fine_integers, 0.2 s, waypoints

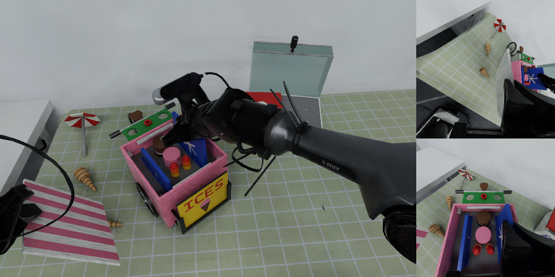R 428 80 180, 57 44 -69, 61 -79 0, 8. L 206 305 225, 69 -3 -72, 51 -68 53, 5. Camera 17 9 606, 66 3 -75, 0 -100 -5
42823,7967,18044,-25376,-8626,-10818,802,20561,30459,22529,24277,10429,9581,489

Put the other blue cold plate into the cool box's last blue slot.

42579,7780,18607,-25152,-8548,-11099,0,20560,30459,22536,24267,10422,9588,0
